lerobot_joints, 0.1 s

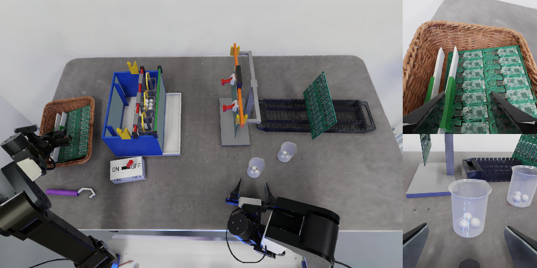R joints 66 112 15 65 72 31, 253 -141 49, 97 -14 -19, -14 -99 0, 78. L joints 43 107 55 16 31 11, 409 554 83, 84 9 -53, 19 -97 14, 45. Camera -7 5 870, 47 4 -88, 4 -100 -2
{"right_j1.pos": 65.6, "right_j2.pos": 111.9, "right_j3.pos": 14.5, "right_j4.pos": 65.0, "right_j5.pos": 72.2, "right_j6.pos": 31.2, "right_grip.pos": 85, "left_j1.pos": 42.5, "left_j2.pos": 106.8, "left_j3.pos": 55.4, "left_j4.pos": 16.4, "left_j5.pos": 30.6, "left_j6.pos": 10.9, "left_grip.pos": 49}

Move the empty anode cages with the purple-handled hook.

{"right_j1.pos": 65.6, "right_j2.pos": 111.9, "right_j3.pos": 14.5, "right_j4.pos": 65.0, "right_j5.pos": 72.2, "right_j6.pos": 31.2, "right_grip.pos": 85, "left_j1.pos": 43.4, "left_j2.pos": 99.8, "left_j3.pos": 58.2, "left_j4.pos": 5.1, "left_j5.pos": 30.2, "left_j6.pos": 10.3, "left_grip.pos": 50}
